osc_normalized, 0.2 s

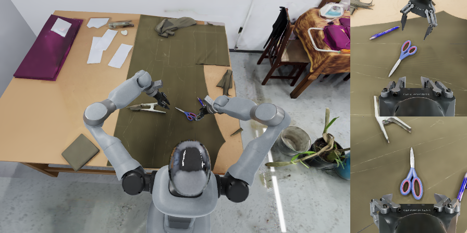R 546 -79 63, 25 43 -87, 86 -51 0, 94. L 551 113 152, 0 -50 -86, -100 -1 0, 36. Camera -182 39 1267, 51 2 -86, 5 -100 1

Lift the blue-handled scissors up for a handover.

[0.017, 0.039, -0.067, -0.002, 0.003, 0.014, -0.85, 0.000, 0.000, 0.000, 0.000, 0.000, 0.000, 0.28]
